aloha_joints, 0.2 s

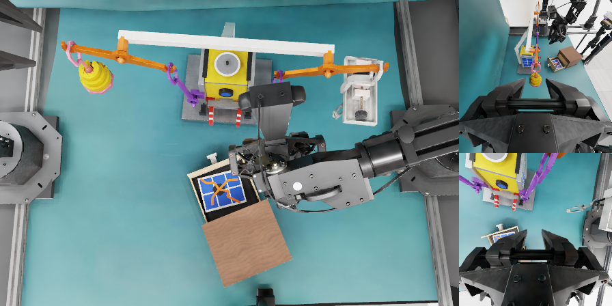R joints 14 13 4 -24 87 103, -12 -90 162, 46 -10 -88, 7 -99 14, 35. L joints 90 -46 43 120 -95 -92, 114 290 308, -6 -86 -51, -100 6 2, 49. Camera -150 0 778, 20 -1 -98, -2 -100 0
[1.569, -0.797, 0.743, 2.097, -1.664, -1.602, 0.79, 0.241, 0.218, 0.062, -0.426, 1.520, 1.794, 0.56]

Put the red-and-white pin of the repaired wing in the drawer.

[1.569, -0.797, 0.743, 2.097, -1.664, -1.602, 0.79, 0.252, 0.288, 0.011, -0.540, 1.505, 1.893, 0.57]
